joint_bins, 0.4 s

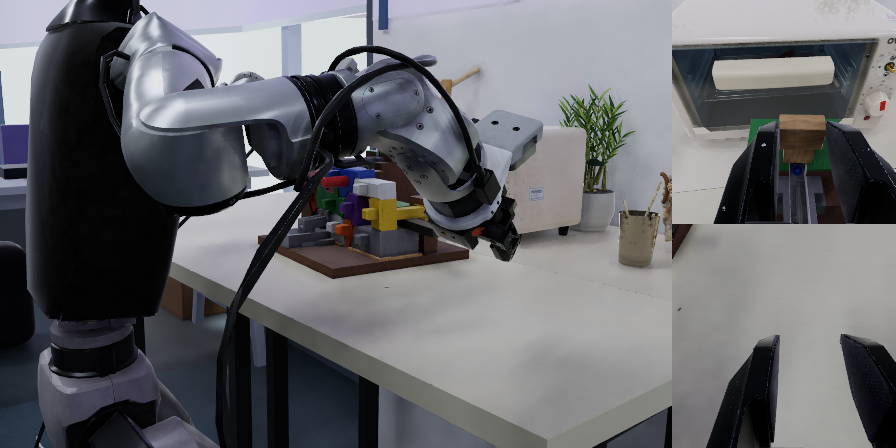R joints 24 -66 -43 -15 61 49 33, 235 -301 98, 74 34 -59, 26 -94 -22, 34. L joints -52 47 -23 -6 -71 37 39, 438 134 183, 96 -8 -26, -8 -100 0, 25. Camera -232 -733 236, 55 81 -19, 83 -56 0

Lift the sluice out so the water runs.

128 128 128 128 128 128 128 105 121 130 131 128 121 135 132 40
